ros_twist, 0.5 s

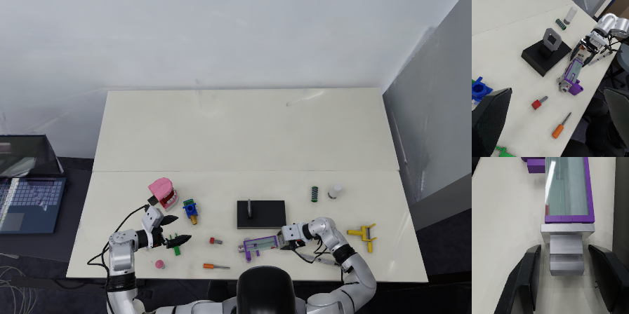R 235 -91 16, -11 70 -71, 99 16 0, 42. L 238 222 209, 35 -83 -43, -74 -53 41, 82. Camera -9 57 1138, 45 0 -89, -2 -100 -1

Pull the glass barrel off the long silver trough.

right_twist: {linear: {x: 0.000, y: 0.001, z: 0.000}, angular: {x: 0.00, y: 0.00, z: 0.01}}
right_gripper: {position: 0.000}
left_twist: {linear: {x: 0.000, y: 0.000, z: 0.000}, angular: {x: 0.00, y: 0.00, z: 0.00}}
left_gripper: {position: 0.082}
